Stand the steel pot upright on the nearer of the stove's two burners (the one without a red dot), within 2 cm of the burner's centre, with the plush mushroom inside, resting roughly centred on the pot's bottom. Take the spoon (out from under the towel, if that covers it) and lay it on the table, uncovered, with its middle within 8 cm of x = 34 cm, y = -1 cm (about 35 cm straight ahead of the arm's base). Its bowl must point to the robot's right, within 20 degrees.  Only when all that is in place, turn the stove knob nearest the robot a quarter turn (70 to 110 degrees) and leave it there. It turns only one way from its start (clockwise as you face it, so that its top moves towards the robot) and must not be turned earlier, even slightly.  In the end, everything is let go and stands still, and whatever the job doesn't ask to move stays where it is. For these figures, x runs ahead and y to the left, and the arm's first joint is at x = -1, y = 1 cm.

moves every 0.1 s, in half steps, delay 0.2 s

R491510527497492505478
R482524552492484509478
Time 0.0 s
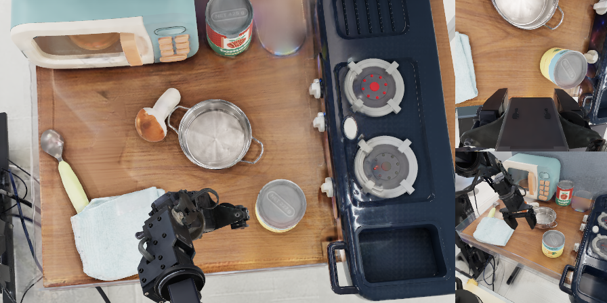C578 R497729277532594514408534482056

R480528560490484513488
R483532560488484512500
R483530560491484511500
R484528553492486509500
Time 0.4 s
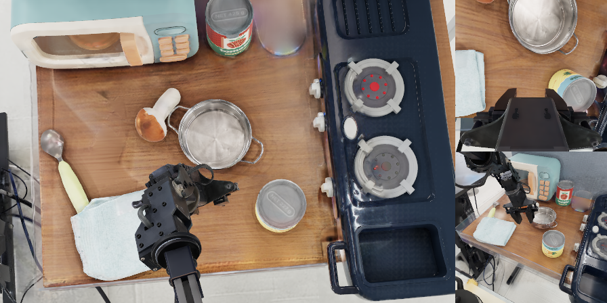C578 R492732288521597513408524469035

R492520533494490506500
R496518526493492503500
R493518526492490505500
R494518525492492505500
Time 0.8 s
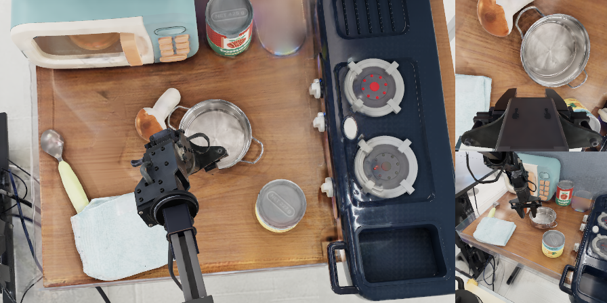C578 R489736296515598511410518461035

R497516517493494503500
R499514513493494500500
R500512512493494500500
R501512510495496501500
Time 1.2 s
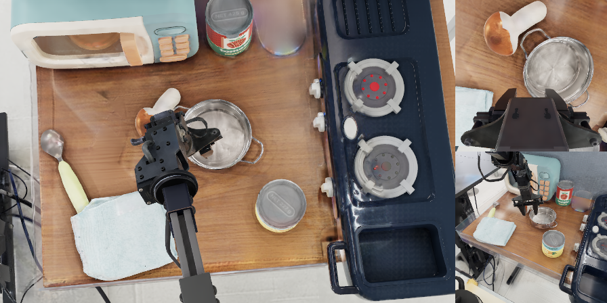C578 R487738301511599510411514456035

R499512509495496501500
R499512509493496500500
R501510505494496499500
R504508500
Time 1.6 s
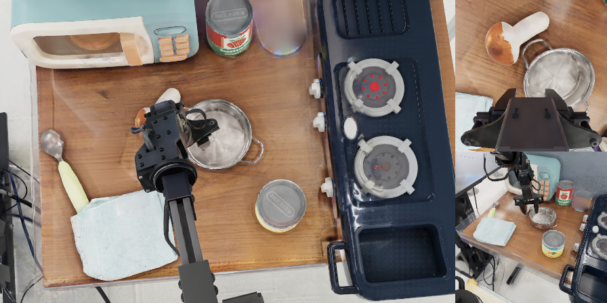C578 R486739303508599509412512454035

R505506499
R504506498
R504506498
R507506497
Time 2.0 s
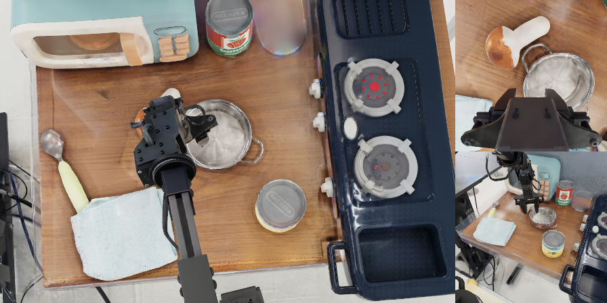C578 R486739304508599509413512453035

R503504499
R503502499
hold
hold
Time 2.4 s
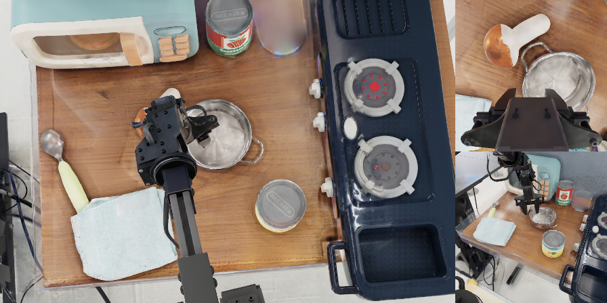C578 R486740304509599507413511452035

hold
R502526497
R503548495501502498500
R503546495
R503536495
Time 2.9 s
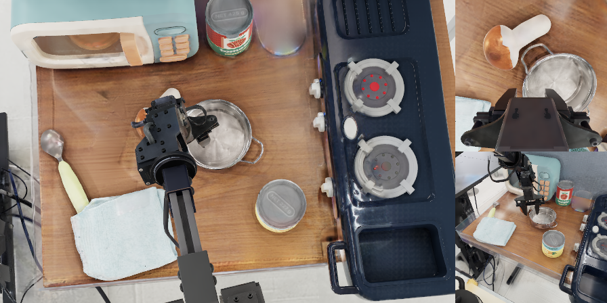C578 R486743305508599509413511452035

R501520498501500498466
R503506499501500498466
R503502499501500498481
R502502501501502498493
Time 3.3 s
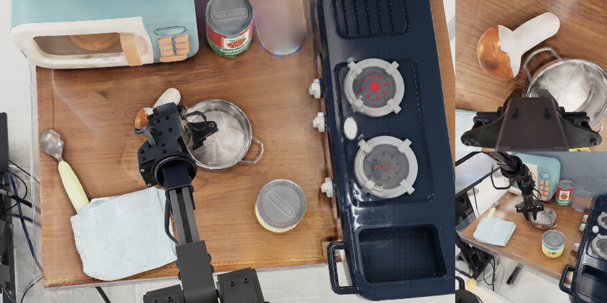C578 R486747304508599508413511452008

R500502500501500498493
R503502499501500498493
R499484502502500501493
R495468504
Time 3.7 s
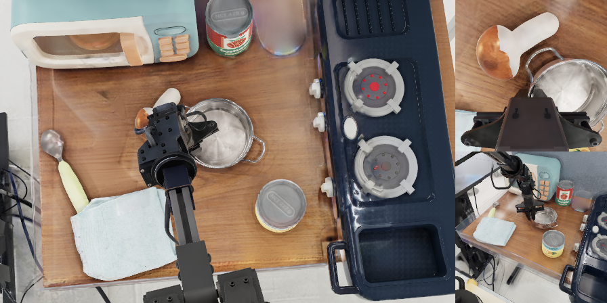C578 R486747304509599508413511453008

R496454502
R498440503
R496454507505498503493
R495474509507498504493
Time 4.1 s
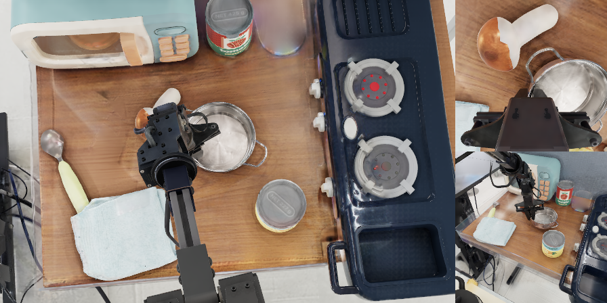C578 R487742302510599505413511453008

R495488504
R495490504
R496490502
R496490502
R496492502
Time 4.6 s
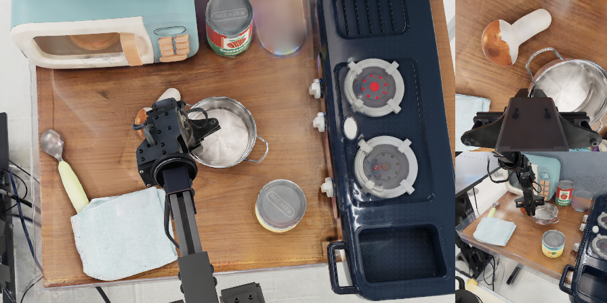C578 R486741303509599506413511453008

R496494502
hold
hold
hold
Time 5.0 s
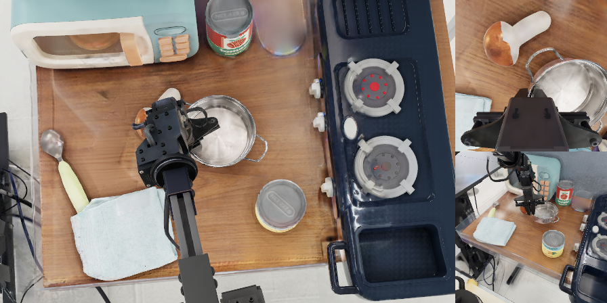C578 R486740303509599507412511453008

R528490508500516500493
R555480514500532500493
R568476515500540500493
R570478516500540500493
R564484513500538500493
R560492508497536501493
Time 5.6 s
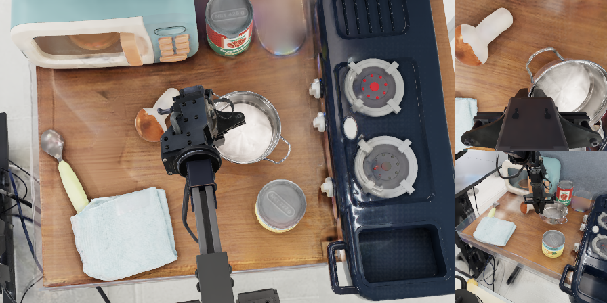C578 R497736306510599505405511472008

R558494505497536501493
R560492506498538499493
R566494503497538501493
R573494499497536501493
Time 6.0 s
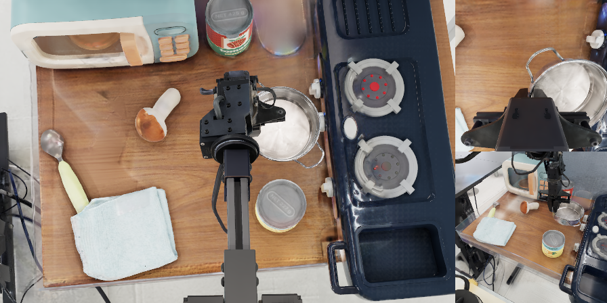C578 R510731308511599503401511499008

R550500498497526501493
R548502494498524499493
R562500491497532501493
R545502492497522501493
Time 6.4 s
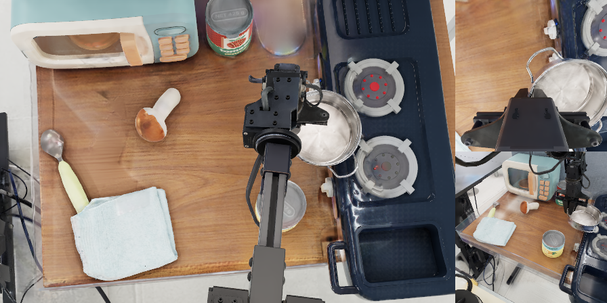C578 R520730308511599501402510515008

R552506487497526501493
R561506483497534501493
R540508487497524501493
R542508485496522500493
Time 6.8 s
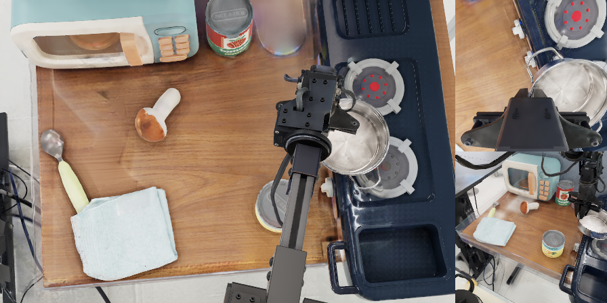C578 R530729307510599499406510532008

R542508485497524501493
R542508485498524499493
R528506489497516501493
R519516492497510501493
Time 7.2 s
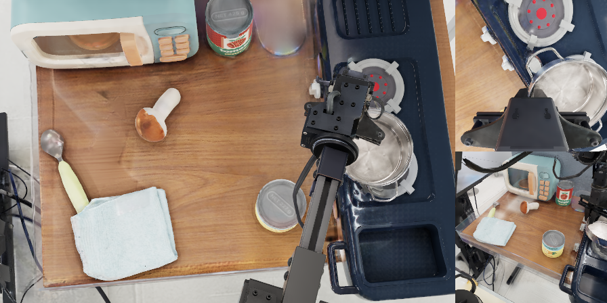C578 R538729304510599498411510545008

R513524494497508501493
R511526493497508501493
R512526491497510501493
R511522493497508501493
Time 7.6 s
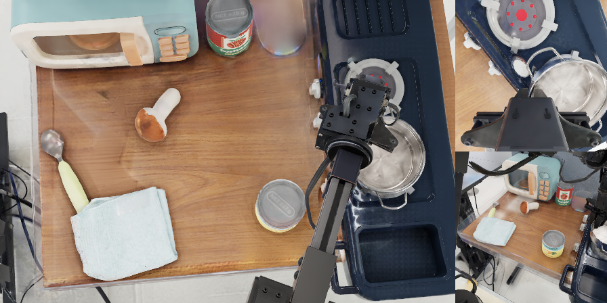C578 R541731304510599497413510549008

R508520495497506501493
R505520496
R502524497
R500522496
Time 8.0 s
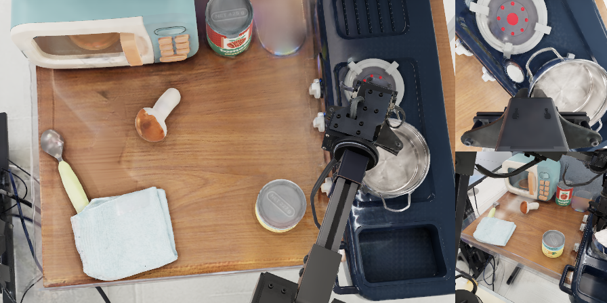C578 R542733304510599498415510551008

R501516494497504501521
R500512496497504501521
R503510495497504501514
R502510497
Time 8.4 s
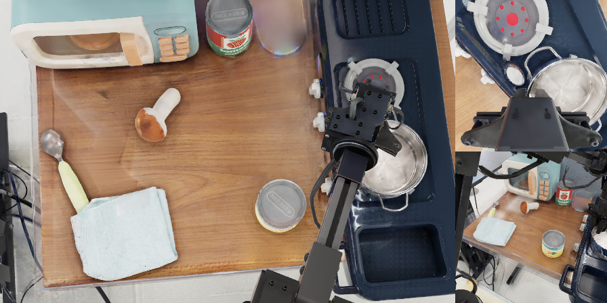C578 R542734304510599497415510551026

R502510497
R502508497
R499506497
R499504497
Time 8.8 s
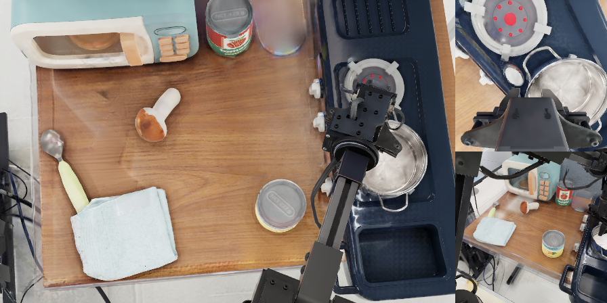C578 R542735303510599497415510552027

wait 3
R501480503501498498500
R503462502504496498500
R480448509504498500500
R457440514
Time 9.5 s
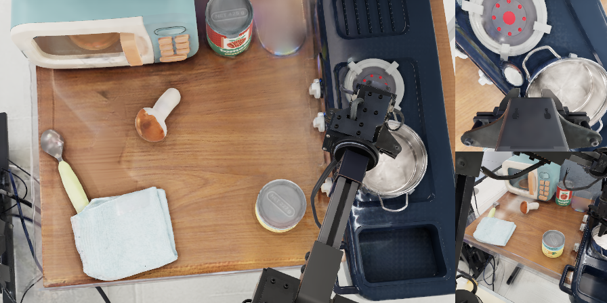C578 R542733303509599495416510553027

R439462519507498504519
R423486524509496505519
R423500519507498504510
R423500519509498505500
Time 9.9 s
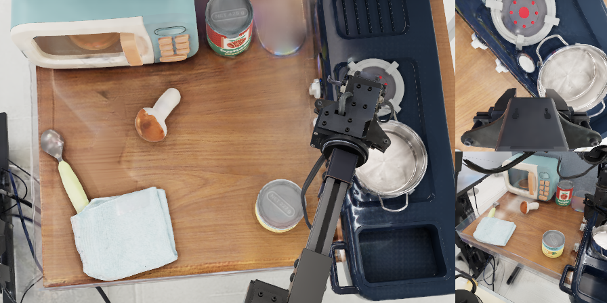C578 R532728306507600499417507555045

R420500520508498507500
R426498518506496506500
R427498521507496504500
R422502521506498506500
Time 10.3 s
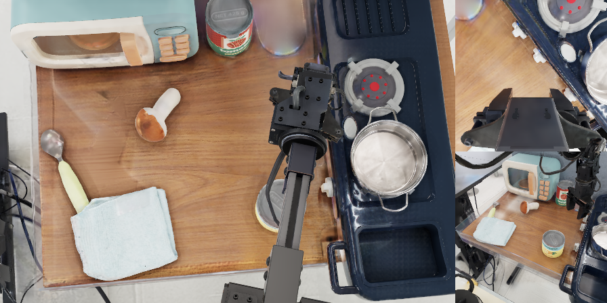C578 R520729309503600503417501555045

R425504520506498506500
R423506519506498506500
R421506518505498508500
R424504517506498506500
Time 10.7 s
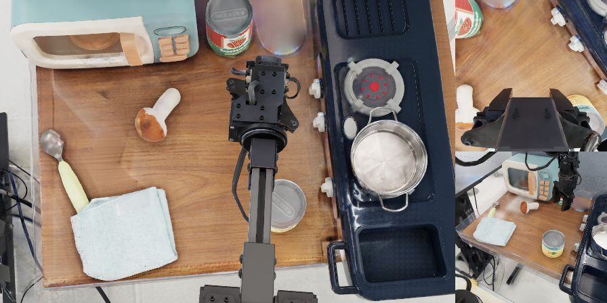C578 R504730313499600506418496557045

R422502521506498506500
R426502518506498506500
R434502516506498506500
R452502511504496505500
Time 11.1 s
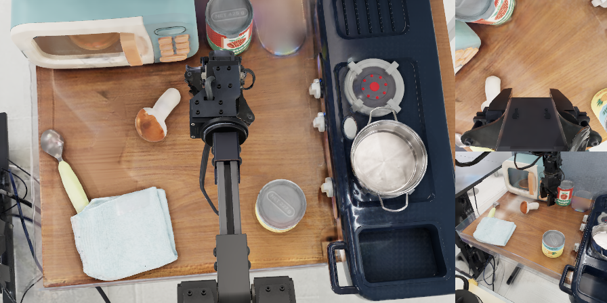C578 R493731316496599509419491558045

R462506510505498503500
R466510510
R468510506502498504500
R471508506
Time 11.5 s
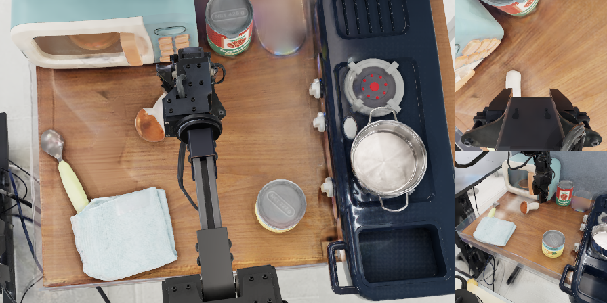C578 R486733318494599512419488558045

R478506505503498502500
R480504506
R479504504502500504500
R479504504
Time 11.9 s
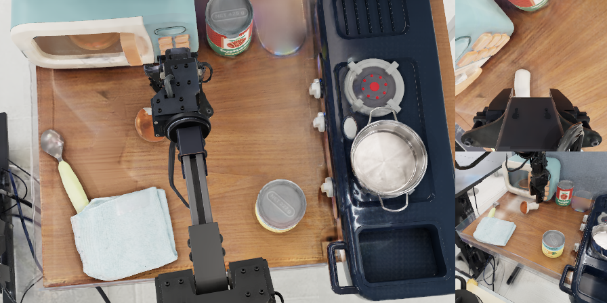C578 R482735319492599513419486557045

R479504504
R485502502
R488498500
R492498502
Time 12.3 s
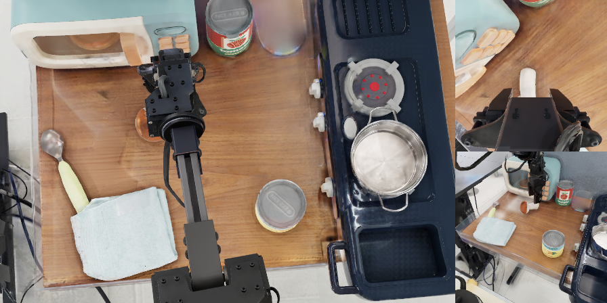C578 R480736319491599513419485557045

R491496504
R492496502
R492496502
R495498501
R497498501
hold
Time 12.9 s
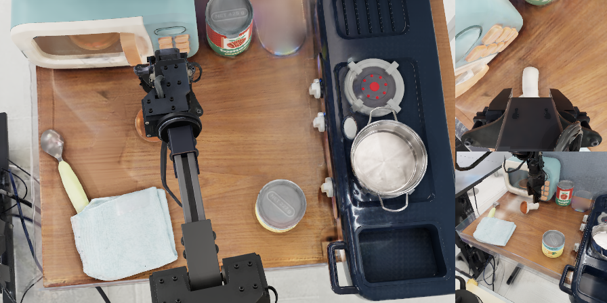C578 R479736319491599514419485557045

hold
R498522499
R497544498498498499500
R495556497
R494560499497496498500
R496546502
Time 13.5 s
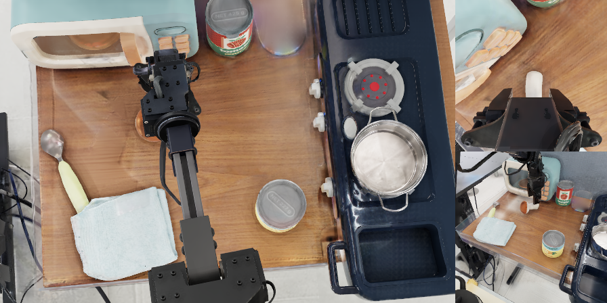C578 R478741321491598516419483557045

R497528505500498500500
R500514504502498501494
R501506498500498500494
R501500498500498500488
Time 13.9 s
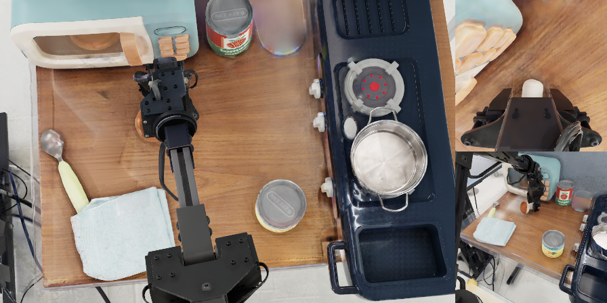C578 R477749321491599515419484557043

R501502498498498499488
R503500499498498499488
R501500498498496499488
R500500500500498500488
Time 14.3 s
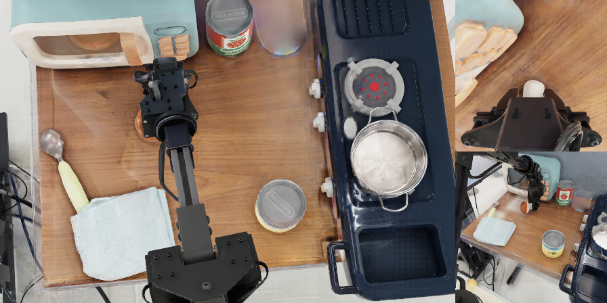C578 R477749321491598515419484557027

R501502498500500500488
R501502498498500499489
R501500498498498499490
R501500498500500500494
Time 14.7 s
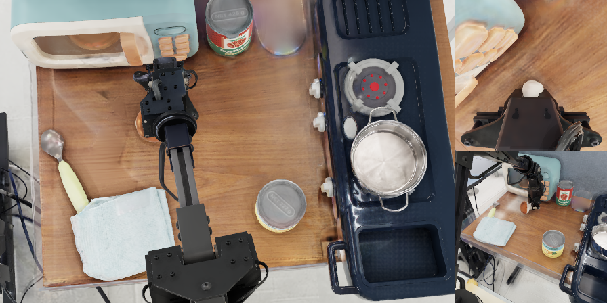C578 R477749321491598515419484556018

R503500499500500500494
R503488495498500499494
R502476489498500499504
R507460492
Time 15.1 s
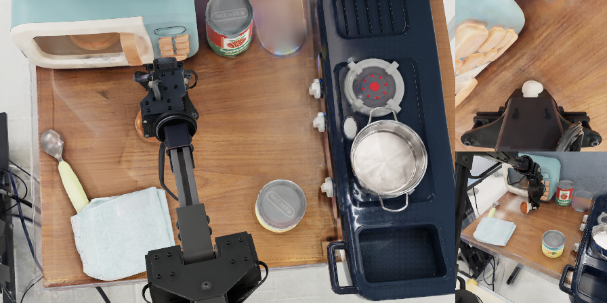C578 R477749321491599514419485556018

R509442496504502498500
R514436499504504498500
R520432505504506500500
R517458506505504499500
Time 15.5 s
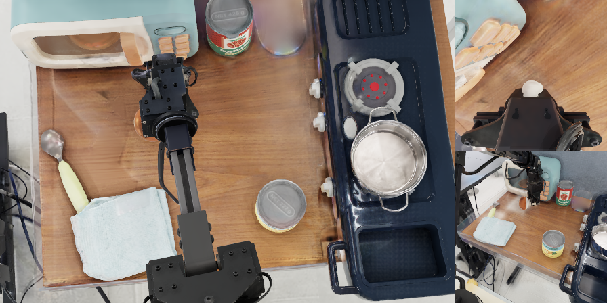C578 R478739319490599513418485556018

R509480505
R509490505
R508494502
R508492502
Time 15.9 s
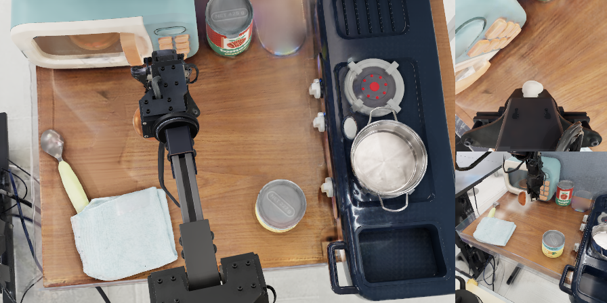C578 R478736319491599513418485556018

R505492503
R505494503
R503494502
hold
hold
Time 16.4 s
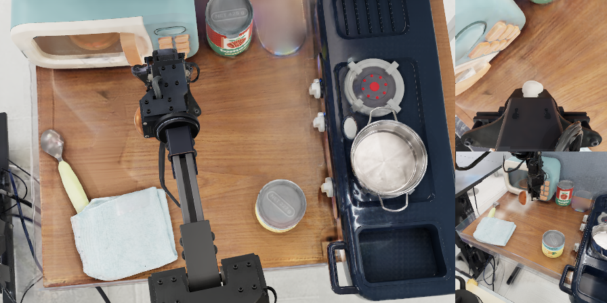C578 R479736319491599514419485556018

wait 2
R527498490498490499500
R558494481496480500500
R569490479496478500500
R570494477494482499500
